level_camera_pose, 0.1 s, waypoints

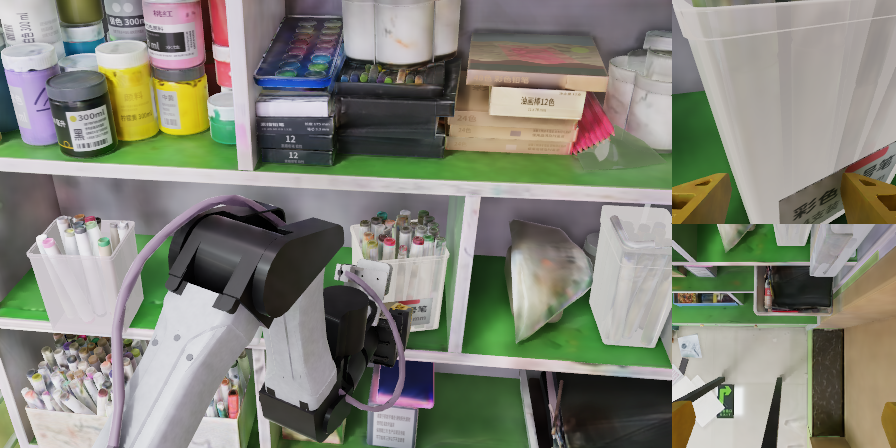R 362 260 451, 6 88 47, 99 -1 -11, 94. L 54 571 746, 32 15 94, 95 0 -32, 54. Camera 624, 0 51 86, 100 0 0
R590565363506588547599499489094 L513643436532515594595500468054

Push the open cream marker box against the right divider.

L512643451541516590591500459054
